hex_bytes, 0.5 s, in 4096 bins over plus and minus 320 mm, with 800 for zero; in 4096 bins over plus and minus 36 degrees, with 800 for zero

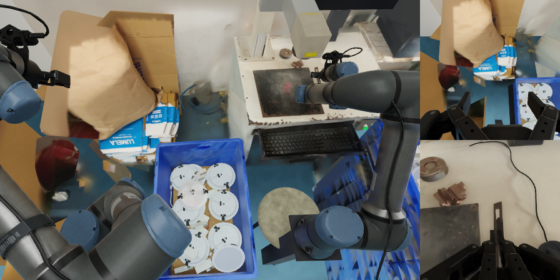R 561 991 937, 2 77 64, 100 0 -3, 6. L -461 579 510, -3 88 47, 100 1 4, 87. Camera 1007, 0 87 49, 100 0 0

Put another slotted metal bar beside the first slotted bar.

90792370285F80F79FFEF80080080080080080001B
